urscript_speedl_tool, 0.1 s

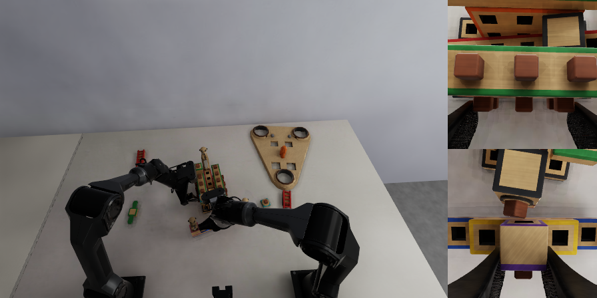R -30 805 302, -9 97 22, 94 1 35, 31. L -141 822 439, 51 85 11, 21 0 -98, 77. Camera 887, -2 79 62, 100 3 0

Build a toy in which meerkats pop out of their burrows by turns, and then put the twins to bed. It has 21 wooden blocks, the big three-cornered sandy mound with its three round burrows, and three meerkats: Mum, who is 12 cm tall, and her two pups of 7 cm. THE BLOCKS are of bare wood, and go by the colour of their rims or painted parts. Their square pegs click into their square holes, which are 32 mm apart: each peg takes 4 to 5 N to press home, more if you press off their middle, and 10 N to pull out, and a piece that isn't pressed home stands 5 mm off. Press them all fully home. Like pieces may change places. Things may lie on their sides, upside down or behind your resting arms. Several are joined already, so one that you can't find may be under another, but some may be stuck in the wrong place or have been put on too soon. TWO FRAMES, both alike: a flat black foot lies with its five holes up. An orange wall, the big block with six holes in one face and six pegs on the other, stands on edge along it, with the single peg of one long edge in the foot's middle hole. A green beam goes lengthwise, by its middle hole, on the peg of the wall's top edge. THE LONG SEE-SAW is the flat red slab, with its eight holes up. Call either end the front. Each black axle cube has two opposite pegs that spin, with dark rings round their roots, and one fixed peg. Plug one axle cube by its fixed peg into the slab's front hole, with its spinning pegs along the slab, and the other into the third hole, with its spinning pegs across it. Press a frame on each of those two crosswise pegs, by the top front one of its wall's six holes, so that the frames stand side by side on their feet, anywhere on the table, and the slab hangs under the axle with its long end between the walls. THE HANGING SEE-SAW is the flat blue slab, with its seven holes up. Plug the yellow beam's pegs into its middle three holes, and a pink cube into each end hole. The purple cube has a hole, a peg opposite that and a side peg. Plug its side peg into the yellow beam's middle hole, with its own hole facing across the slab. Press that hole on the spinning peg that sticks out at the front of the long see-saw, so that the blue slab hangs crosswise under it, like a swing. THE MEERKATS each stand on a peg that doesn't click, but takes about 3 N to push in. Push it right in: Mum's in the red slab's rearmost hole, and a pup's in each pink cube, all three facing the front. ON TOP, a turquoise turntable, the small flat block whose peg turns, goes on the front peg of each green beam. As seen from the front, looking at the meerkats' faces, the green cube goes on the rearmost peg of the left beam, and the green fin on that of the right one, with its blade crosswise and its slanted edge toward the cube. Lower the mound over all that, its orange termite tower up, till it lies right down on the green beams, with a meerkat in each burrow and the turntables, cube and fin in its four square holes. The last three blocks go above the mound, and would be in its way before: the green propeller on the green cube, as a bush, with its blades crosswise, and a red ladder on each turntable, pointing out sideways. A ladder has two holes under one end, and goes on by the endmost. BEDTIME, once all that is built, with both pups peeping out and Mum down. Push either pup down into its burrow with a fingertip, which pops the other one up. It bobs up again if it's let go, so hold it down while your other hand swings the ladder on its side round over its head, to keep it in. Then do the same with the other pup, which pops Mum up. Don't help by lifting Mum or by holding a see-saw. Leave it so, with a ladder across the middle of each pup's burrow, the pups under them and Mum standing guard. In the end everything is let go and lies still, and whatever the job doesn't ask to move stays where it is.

speedl(in_tool([0.009, -0.010, -0.005, 0.00, 0.00, 0.00]), a=5) # right
rq_move(255) # right
speedl(in_tool([0.000, 0.000, 0.000, 0.00, 0.00, 0.00]), a=5) # left
rq_move(164) # left
